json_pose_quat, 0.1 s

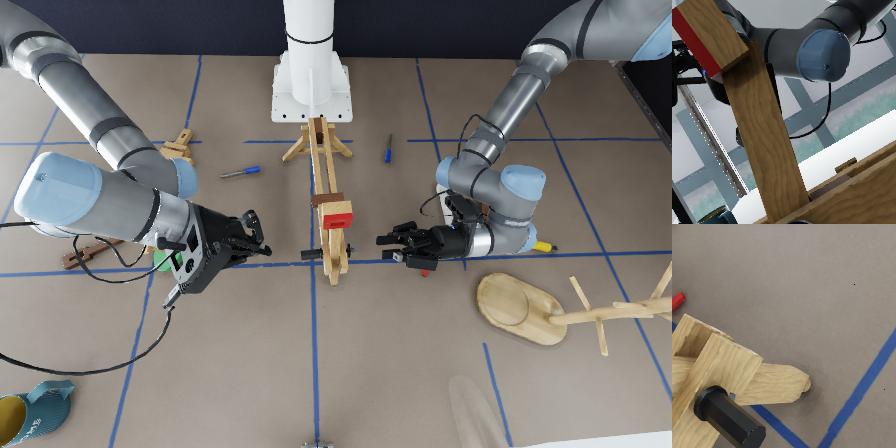R 622 -95 183, -3 59 -81, 54 -67 -51, 0. L 613 146 146, 6 -100 2, -86 -6 -50, 43. Camera 807 5 703, -41 7 -91, 6 100 5
{"right": {"position": [0.622, -0.095, 0.183], "rotation": [0.299, -0.911, -0.274, -0.073], "gripper": 0.000}, "left": {"position": [0.613, 0.146, 0.146], "rotation": [0.338, 0.366, -0.597, 0.628], "gripper": 0.043}}

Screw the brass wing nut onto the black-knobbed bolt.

{"right": {"position": [0.594, -0.139, 0.173], "rotation": [0.270, -0.928, -0.253, -0.055]}, "left": {"position": [0.613, 0.146, 0.147], "gripper": 0.042}}
